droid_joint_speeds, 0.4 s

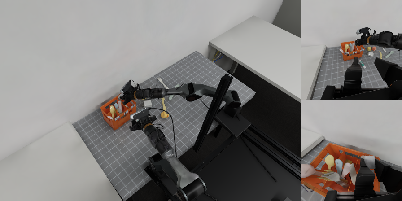R joints 54 155 -145 -41 40 52, 486 192 147, 74 33 -58, 40 -91 -1, 27. L joints -8 32 -22 -7 23 5, 220 259 281, 86 -19 -47, -21 -98 1, 49. Camera -286 585 1197, 47 -39 -79, -63 -78 0

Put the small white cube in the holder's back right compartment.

[0.00, -0.01, 0.01, 0.00, -0.01, 0.01, 0.58, 0.00, 0.00, 0.00, 0.00, 0.00, 0.00, 0.51]
